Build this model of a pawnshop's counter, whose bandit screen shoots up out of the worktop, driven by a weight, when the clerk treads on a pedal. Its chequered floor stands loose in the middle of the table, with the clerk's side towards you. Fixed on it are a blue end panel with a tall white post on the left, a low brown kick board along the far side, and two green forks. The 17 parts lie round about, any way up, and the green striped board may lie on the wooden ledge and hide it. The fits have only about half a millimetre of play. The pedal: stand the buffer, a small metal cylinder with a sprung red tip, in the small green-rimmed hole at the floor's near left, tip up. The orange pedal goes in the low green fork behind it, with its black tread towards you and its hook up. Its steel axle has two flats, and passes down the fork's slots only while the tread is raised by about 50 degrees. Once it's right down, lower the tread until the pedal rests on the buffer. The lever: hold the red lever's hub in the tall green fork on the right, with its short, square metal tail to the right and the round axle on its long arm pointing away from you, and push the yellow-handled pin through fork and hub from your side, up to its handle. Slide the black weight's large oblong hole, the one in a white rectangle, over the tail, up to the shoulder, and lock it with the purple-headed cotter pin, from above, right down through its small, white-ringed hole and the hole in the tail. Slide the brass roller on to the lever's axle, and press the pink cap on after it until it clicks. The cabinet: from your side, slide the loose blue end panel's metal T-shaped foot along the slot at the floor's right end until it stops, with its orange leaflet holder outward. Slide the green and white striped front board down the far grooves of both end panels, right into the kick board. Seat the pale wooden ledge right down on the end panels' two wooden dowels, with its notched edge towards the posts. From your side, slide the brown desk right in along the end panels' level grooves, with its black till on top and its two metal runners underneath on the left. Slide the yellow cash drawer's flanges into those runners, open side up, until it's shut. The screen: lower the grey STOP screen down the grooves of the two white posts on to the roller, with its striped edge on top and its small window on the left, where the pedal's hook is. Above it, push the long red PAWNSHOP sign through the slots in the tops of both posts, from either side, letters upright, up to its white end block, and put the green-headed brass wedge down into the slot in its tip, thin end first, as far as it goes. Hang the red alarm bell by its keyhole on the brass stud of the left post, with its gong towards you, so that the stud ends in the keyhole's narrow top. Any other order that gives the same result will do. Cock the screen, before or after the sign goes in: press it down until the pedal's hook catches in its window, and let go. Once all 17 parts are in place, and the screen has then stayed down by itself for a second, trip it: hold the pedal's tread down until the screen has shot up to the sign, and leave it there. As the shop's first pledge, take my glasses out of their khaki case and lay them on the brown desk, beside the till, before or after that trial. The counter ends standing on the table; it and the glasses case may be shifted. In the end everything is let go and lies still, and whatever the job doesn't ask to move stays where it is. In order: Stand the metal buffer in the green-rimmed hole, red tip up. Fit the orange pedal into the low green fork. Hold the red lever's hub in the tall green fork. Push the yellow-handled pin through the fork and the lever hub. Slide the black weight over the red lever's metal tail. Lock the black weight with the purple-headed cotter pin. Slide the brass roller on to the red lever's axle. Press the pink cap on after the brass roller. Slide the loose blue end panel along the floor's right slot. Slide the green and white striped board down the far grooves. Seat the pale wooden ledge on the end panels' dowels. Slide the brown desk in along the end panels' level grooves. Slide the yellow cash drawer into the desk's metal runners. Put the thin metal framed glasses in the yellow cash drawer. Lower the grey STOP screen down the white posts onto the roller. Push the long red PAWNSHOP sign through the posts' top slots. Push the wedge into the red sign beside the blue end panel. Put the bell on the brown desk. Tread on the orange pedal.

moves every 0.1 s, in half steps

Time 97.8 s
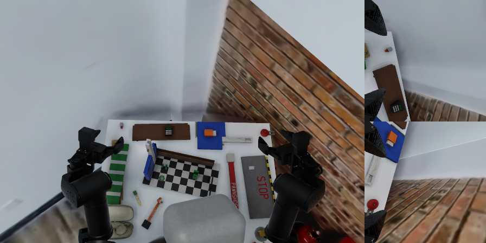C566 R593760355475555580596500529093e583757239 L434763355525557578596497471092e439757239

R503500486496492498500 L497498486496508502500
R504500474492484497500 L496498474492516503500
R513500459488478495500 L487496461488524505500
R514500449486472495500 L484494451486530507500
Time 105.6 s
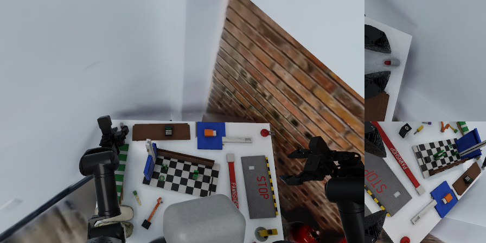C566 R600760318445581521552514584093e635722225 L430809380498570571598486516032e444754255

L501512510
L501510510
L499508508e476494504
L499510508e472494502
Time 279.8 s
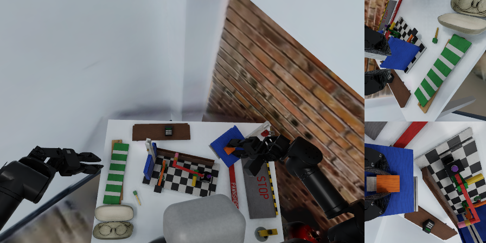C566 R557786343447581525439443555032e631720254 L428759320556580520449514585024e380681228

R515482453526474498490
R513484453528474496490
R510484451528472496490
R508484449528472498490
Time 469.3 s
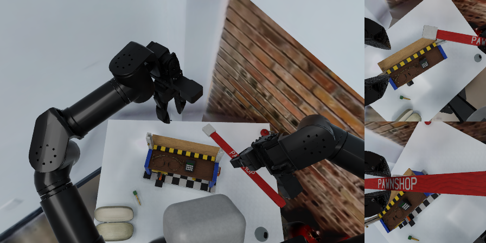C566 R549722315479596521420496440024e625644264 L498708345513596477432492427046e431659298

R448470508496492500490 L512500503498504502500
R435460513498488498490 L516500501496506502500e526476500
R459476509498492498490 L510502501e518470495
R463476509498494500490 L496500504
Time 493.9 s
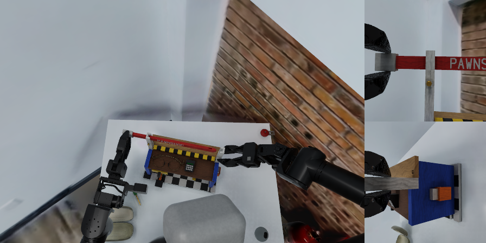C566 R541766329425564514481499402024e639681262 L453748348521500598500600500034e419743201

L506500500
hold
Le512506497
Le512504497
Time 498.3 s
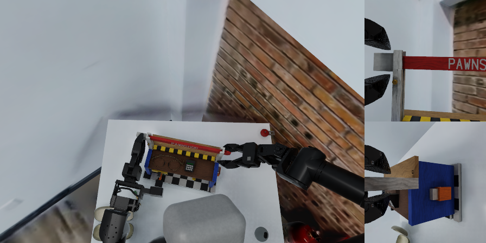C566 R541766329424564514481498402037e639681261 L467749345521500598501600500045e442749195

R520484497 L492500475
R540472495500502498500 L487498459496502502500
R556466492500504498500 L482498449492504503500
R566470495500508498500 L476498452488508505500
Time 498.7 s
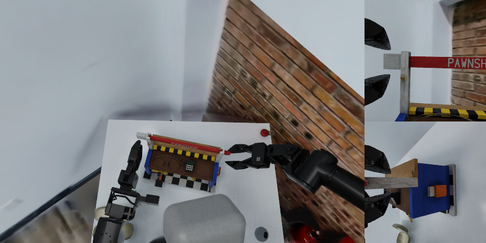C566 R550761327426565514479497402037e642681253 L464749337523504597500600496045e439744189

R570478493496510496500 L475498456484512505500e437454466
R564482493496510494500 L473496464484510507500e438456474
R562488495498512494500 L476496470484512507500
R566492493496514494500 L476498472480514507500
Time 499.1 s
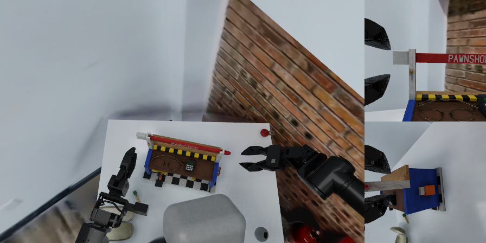C566 R564759325430569517471494404037e645684242 L460750330530517594496599483045e427736184

R572496491493514492500 L470496472481514509500
R544494497498508496500 L481494481488508507500
R544494499498510496500 L481496483488508507483
R562498491493512492500 L480498477484512505483
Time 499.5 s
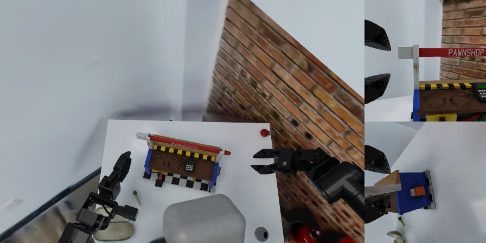C566 R575760322434573518464490407037e646687234 L456750326536529589491596473038e418729183

R574498493493514492500 L472496476482514507487
R544494499498510496500 L481496485490510507495
R548496496496510494500 L479500486488510507500
R562498491493512492500 L478506478482514505500
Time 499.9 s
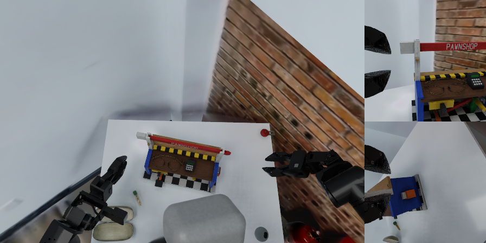C566 R587760320439577519456488411037e645690228 L452750321543539581485592464029e410722184

R570498493493514492500 L470506478483514509500
R566498493493514492500 L468514474477516512500
R564498493493512492500 L468522468473520512500
R538498497498508496500 L468528468473522512500
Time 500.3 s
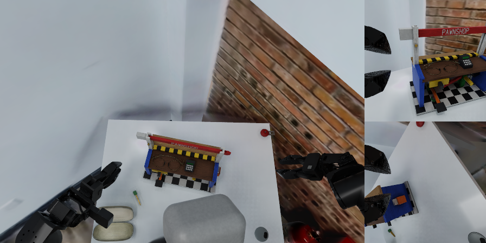C566 R599760318444581520448485416037e645692224 L447754315550555567474583451029e401713189

R512500503 L468532470471522510500e441442544
L470534472471522510500e442442552
L472538472471522512500
L480542473471522512500
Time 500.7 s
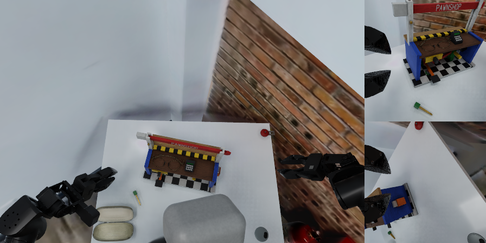C566 R600760318445581521447486416037e645692223 L442761309554571545460569440029e390703200

L484544479471522510500
L491548485471524510500
L495554486469524510500
L501556486469522510500
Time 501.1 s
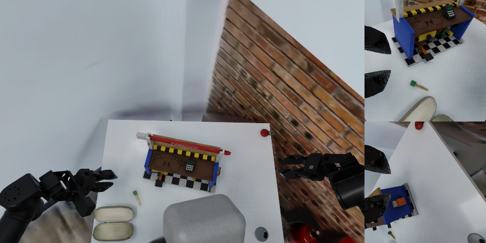C566 R600760318445581521447486416037e645692223 L440771306554582520446552434029e383696217

L501556484469522510500
L505556488469524510500
L507556491469524510500
L512554497469524510500
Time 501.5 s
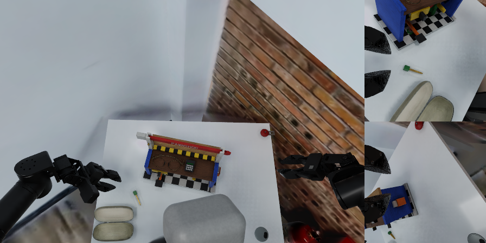C566 R600760318445581521447486416037e645692223 L441781304550587494432534435029e382690241

L516554501469524510500
L521554507469524510500
L521554507469524512500e562512640
L521556509469522512500e573532627
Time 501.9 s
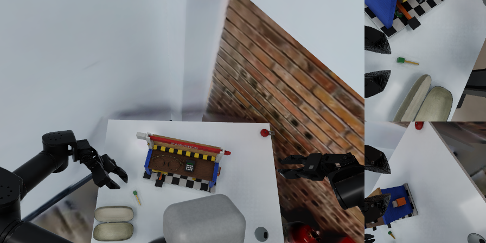C566 R600760318445581521447486416037e645692223 L444790305541586470421517440029e389687267

L525548510473520508500
L515534509482514507500
L510528505486510505500
L510526499488508503500
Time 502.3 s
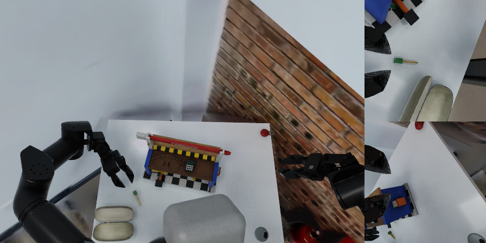C566 R600760318445581521447486416037e645692223 L449798307533582453415504448029e403694284

L510526499490508505500
L508520499492506503500
L506512500494504502500
L502512498
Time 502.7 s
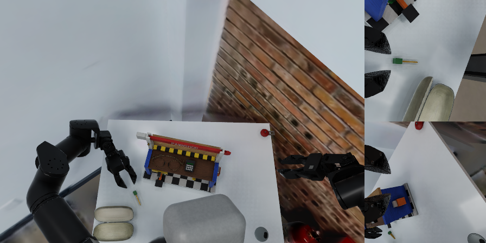C566 R600760318445581521447486416037e645692223 L450801307529580447413500451029e409698288

L504510498496502500500
L504512496
L506512496496504500500
L506510496
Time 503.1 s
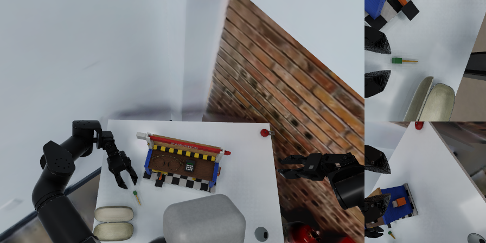C566 R600760318445581521447486416037e645692223 L451804306528579445412498453029e411701289

L506506498
hold
hold
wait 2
L506510494
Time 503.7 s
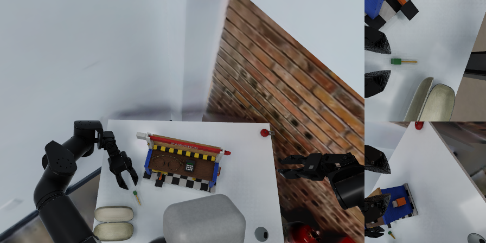C566 R600760318445581521447486416037e645692223 L451805305528579445412498453029e412702290

L511520487
L509516487
L509512489500502498500
L507514489
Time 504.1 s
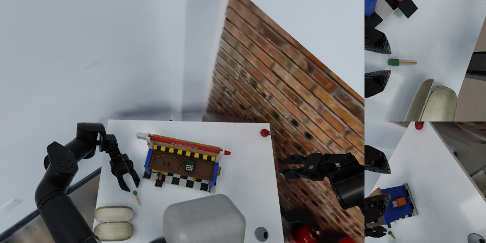C566 R600760318445581521447486416037e645692223 L453808303528579445412499453029e412703290

L507514487
L507512489
L505510492
L504506494
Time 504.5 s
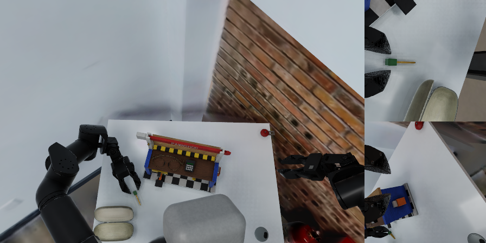C566 R600760318445581521447486416037e645692223 L453810302528578445412499453029e413704289

L504506494
L506508494
L505510492
L506506494
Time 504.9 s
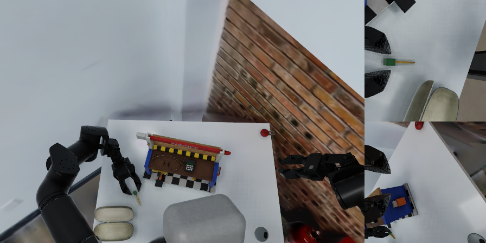C566 R600760318445581521447486416037e645692223 L454812301528578445412499453029e413705289

L504502498
hold
hold
hold
hold
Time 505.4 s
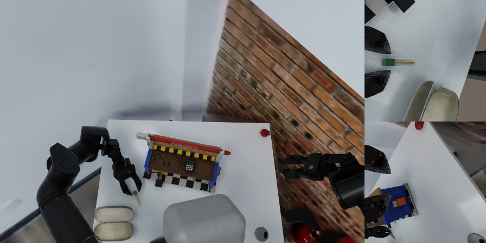C566 R600760318445581521447486416037e645692223 L454812301528578445412499453029e413705289

L500500500500500500471
L500500500500500500471
L500500500500500500479
L500500500500500500487
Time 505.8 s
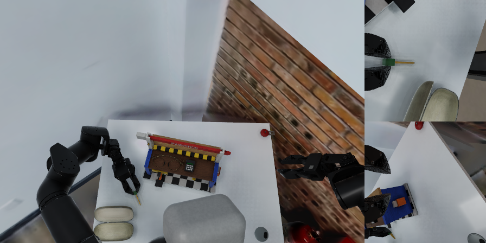C566 R600760318445581521447486416037e645692223 L454812301528578445412499453013e413704289

L500500500500500500487
L500500500500500500487
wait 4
L500488500
L500476500
L504460502504502498490
L506450502506506496490
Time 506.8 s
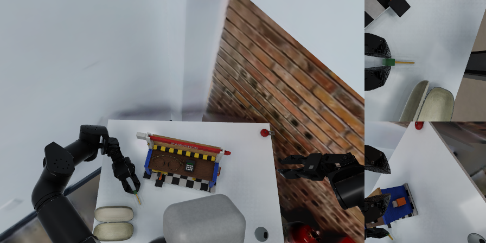C566 R600760318445581521447486416037e645692223 L455806301528579445411501455013e410700289

L518442505509514491490
L527440508513518491490
L541440513519522487490
L547440515523526484490e483472489
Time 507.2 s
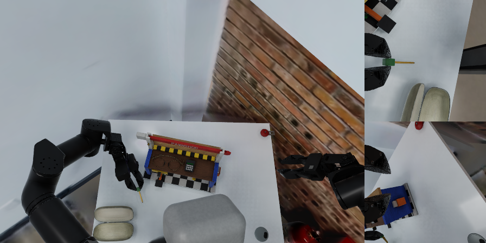C566 R600760318445581521447486416037e645692223 L461796302526583450406511468013e407693288

L549440514523528484490e485478491
L551440516523526482490
L549442516523528482490
L547442515523528482490
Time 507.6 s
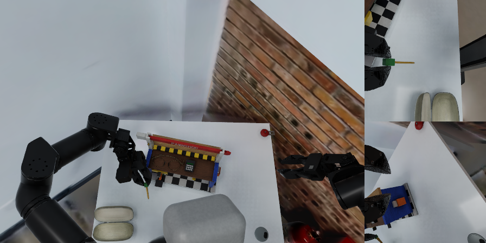C566 R600760318445581521447486416037e645692223 L470785305527587458404525490013e405688287

L549442516523528482490
L549442516521528482490
L549444516521528482490
L553446516523528482490
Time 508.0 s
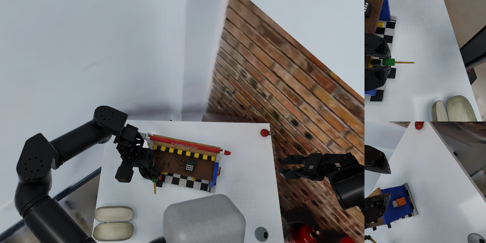C566 R600760318445581521447486416037e645692223 L480774308530589466408536513013e407685288

L553448516523528482490
L553448516523530482490
L553448516523528482490e511502509
L555446516523528482490e513504509
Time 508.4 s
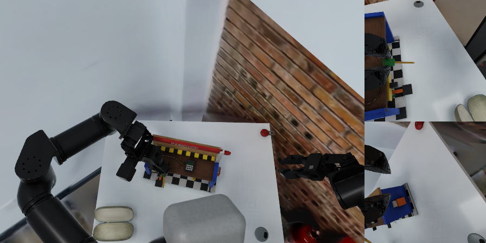C566 R600760318445581521447486416037e645692223 L490764312535590474418542537013e409683290

L555448514523528482490
L557448514523530482490
L555450514521530482490
L557452514521528482490
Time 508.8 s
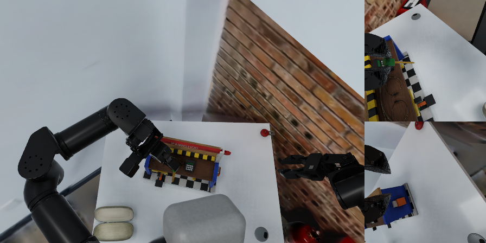C566 R600760318445581521447486416037e645692223 L500755315541589480433544560013e413684293

L557454518523526482490
L557454514523528482490
L559454512521530482490
L559454514521530482490
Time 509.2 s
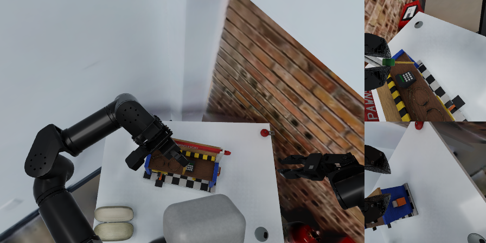C566 R600760318445581521447486416037e645692223 L511747318547587485452540578013e417685296

L561454516523528480490e523494514
L561454514523528480490e519488511
L557456512523528484490
L559458512521528484490
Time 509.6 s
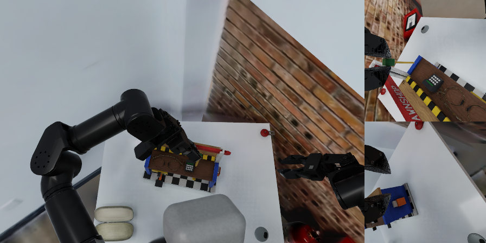C566 R600760318445581521447486416037e645692223 L522738322555582488473531591013e422684298

L559462512521530482490
L561464512523530482490e513482507
L561466512523528482490e512476505
L553474512521526486490
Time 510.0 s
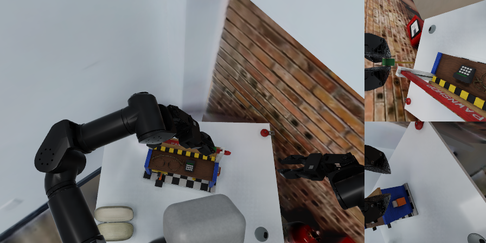C566 R600760318445581521447486416037e645692223 L535731326563577489495518598013e425682300

L532488504512516493490
L528488502510514493490
L531486508511516491490
L531488506511516491490
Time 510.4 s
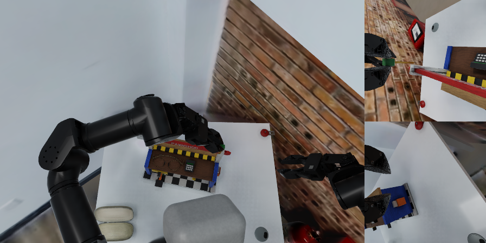C566 R600760318445581521447486416037e645692223 L541728327567573488507510599013e427682301

L518494505508510495490
L516500505508508497490
L516502505508508495490
L514504503506508496490
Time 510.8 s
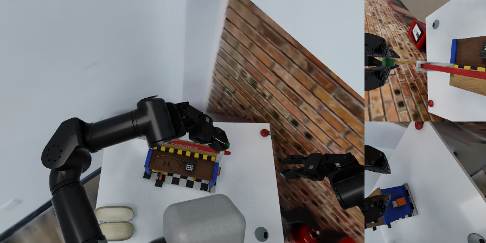C566 R600760318445581521447486416037e645692223 L545727328568572488513504599013e429682301

L510504503504506498490
L508508501
L506512500502502498490
L504516500
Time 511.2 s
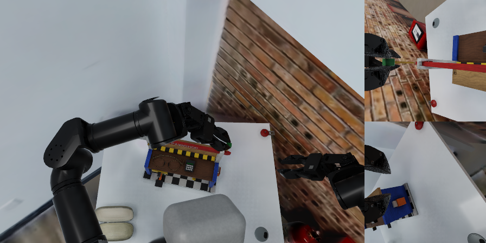C566 R600760318445581521447486416037e645692223 L547728329569571487516502599013e429683302

L500514500
L498506500
hold
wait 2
L496506500502506502490
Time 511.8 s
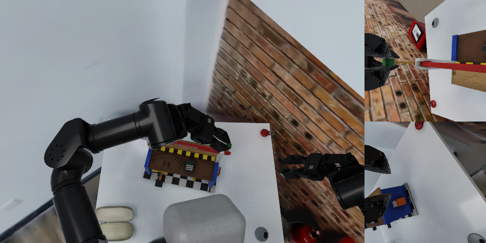C566 R600760318445581521447486416037e645692223 L547729328569571487517502599013e429684302

L494512500504512502490
L494510502504508500490
L496508502
L498506502
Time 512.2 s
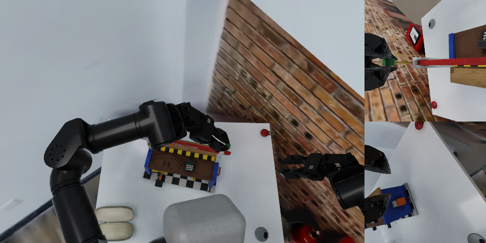C566 R600760318445581521447486416037e645692223 L546731329569571485521500598013e429684302

L498506500
L498506500
L498504500
L500504500
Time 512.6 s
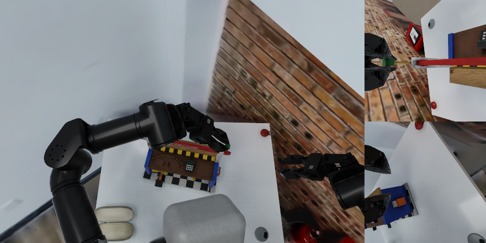C566 R600760318445581521447486416037e645692223 L546732329569571485521500598013e429684302

L500506500
L500506500
L500506500
L500506500
L500508500
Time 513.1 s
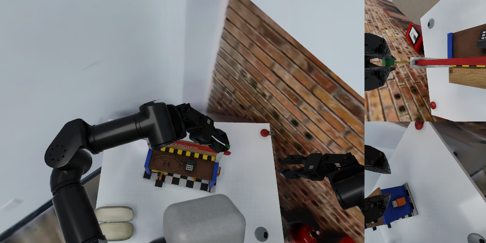C566 R600760318445581521447486416037e645692223 L546732329569571485521500598013e429685301

L500510500
L498506500
hold
hold
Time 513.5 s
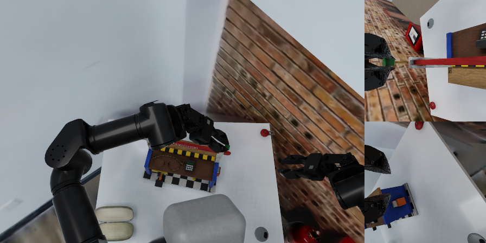C566 R600760318445581521447486416037e645692223 L546733329569571485521500598013e429685301

hold
L500510500
L500520500502500502490
L500528498
L500526498502498502490
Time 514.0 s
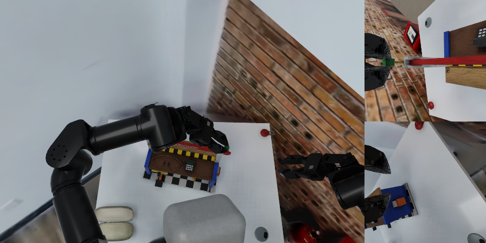C566 R600760318445581521447486416037e645692223 L546737329568572486521498598013e429687301

L500522500
L498518500
L500516500
L500516500
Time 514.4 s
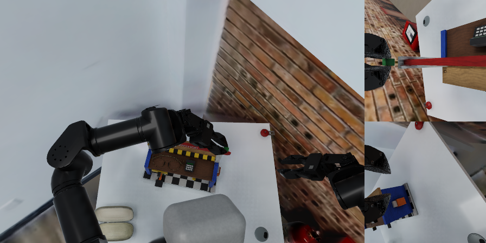C566 R600760318445581521447486416037e645692223 L546740329568572487521498598013e428688301

L498514500
L498514500
L498514500
L498510500
